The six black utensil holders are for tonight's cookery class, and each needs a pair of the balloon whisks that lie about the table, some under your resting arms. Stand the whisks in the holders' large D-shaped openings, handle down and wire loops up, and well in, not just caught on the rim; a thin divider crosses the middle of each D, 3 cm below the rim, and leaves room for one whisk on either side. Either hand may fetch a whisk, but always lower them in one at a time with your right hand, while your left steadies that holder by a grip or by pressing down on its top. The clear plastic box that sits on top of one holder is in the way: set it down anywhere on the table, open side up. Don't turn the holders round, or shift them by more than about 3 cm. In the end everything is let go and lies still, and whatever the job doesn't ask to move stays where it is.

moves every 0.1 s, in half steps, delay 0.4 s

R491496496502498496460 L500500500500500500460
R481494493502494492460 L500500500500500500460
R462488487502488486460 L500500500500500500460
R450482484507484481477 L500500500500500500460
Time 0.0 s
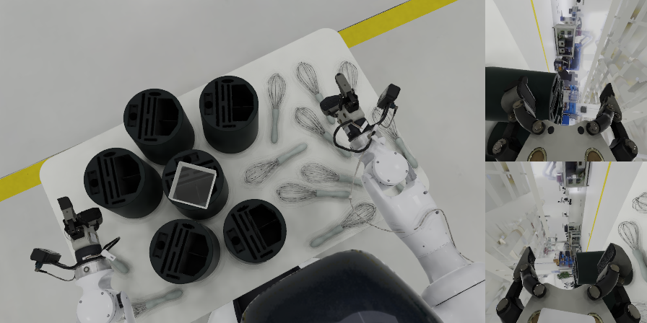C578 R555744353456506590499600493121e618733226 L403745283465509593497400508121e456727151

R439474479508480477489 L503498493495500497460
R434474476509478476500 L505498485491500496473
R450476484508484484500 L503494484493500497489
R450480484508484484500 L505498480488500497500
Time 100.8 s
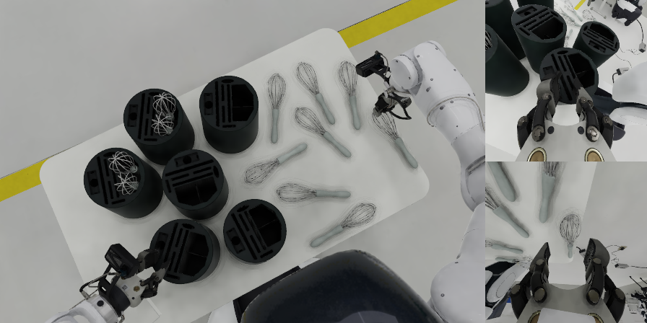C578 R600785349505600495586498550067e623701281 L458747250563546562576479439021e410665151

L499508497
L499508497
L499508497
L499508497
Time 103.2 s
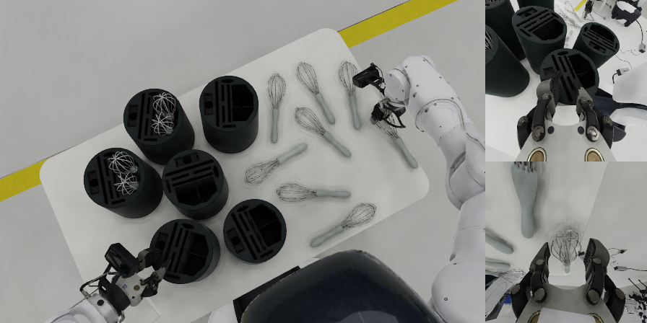C578 R603802349505600495585498552067e616703283 L458747250563546563576479438021e410666151

L499508497
L499508497
L499508497
L499508497
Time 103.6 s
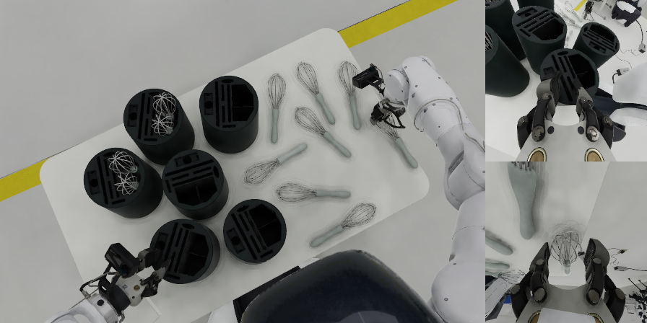C578 R603803349505600495585498552067e616704283 L458747250563546563576479438021e410666151

L499508497
R500500500500500500460 L499508497
R500500500500500500460 L499508497
R500500500500500500460 L499508497
R500500500500500500460 L499508497
R500500500500500500460 L499508497
R500500500500500500460 L499508497
R500478500 L499508497
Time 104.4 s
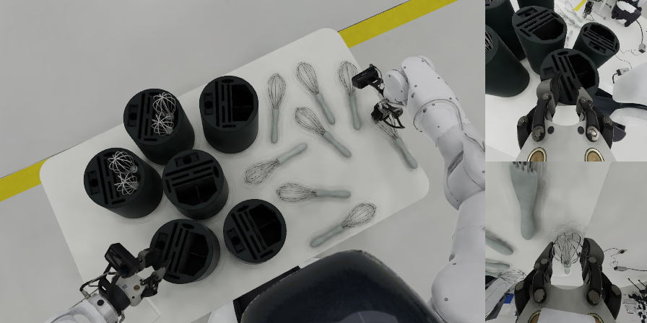C578 R603803349505600495585498552050e616704283 L458747250563546563576479438021e410666151

R501458503 L499508497
R496432498500498500490 L499508497
R488416492499496502490 L499508497
R468406479498490510490 L499508497
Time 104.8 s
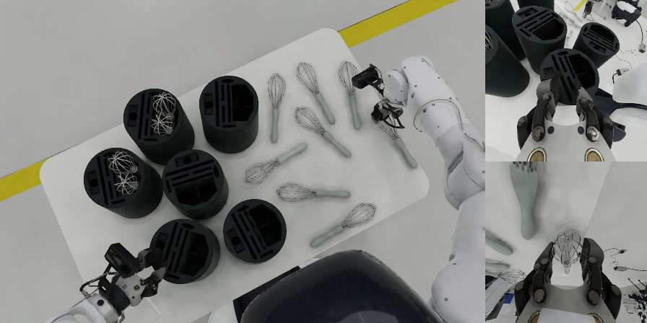C578 R602802348505600495585498552050e617703283 L458747250563546563576479438021e410666151

R456402466496486514490 L499508497
R444410454496482518490 L499508497
R438418447495480520490 L499508497
R437426442493480519490e536456488 L499508497
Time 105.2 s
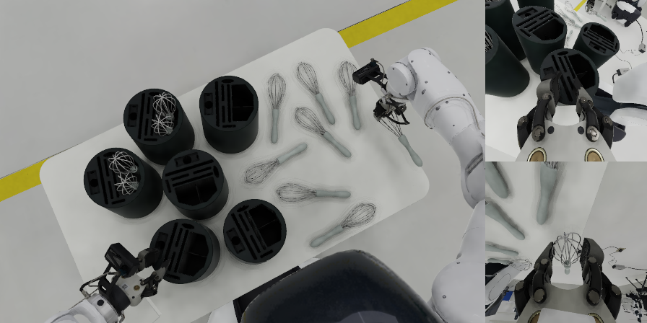C578 R598786346503600493583502555050e625698281 L458747250563546563576479438021e410666151

R433430440495480520490e531458490 L499508497
R433432440498478519490 L499508497
R429432439497478521490 L499508497
R426434437498478523490 L499508497
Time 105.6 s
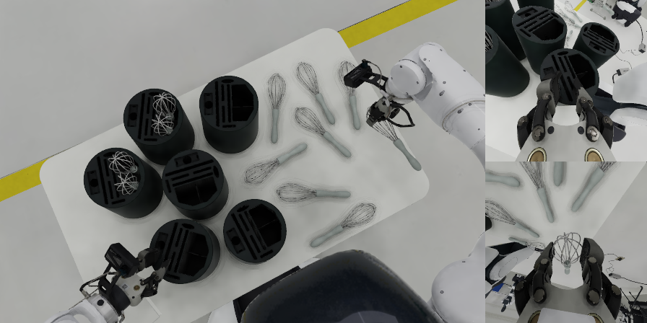C578 R584769335489599487573517566050e633691278 L458747250563546563576479438021e410666151

R425436439500476524490 L499508497
R426438437500476524490 L499508497
R425440434500478524490 L499508497
R435448446501482522490e507480499 L499508497
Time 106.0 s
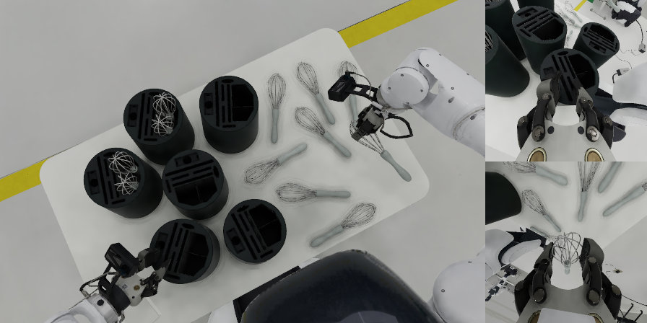C578 R569756322476595482559529576050e638686276 L458747250563546563576479438021e410666151

R448458456501486518490e504482502 L499508497
R456462462502488514490 L499508497
R469474472502490510490 L499508497
R467474471501490512490 L499508497
